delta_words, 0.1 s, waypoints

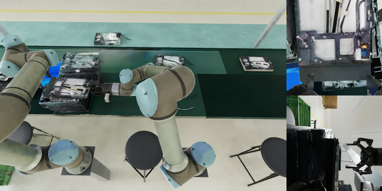R -358 810 576, -100 0 5, 0 -100 0, 50. L -595 776 591, 0 100 -1, -10 -1 -100, 87. Camera 981, 0 84 54, 100 -1 0

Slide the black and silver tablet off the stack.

R left 4 down 14 away 1 tipaway 0 L right 47 up 84 away 1 tipaway 1 cw 19
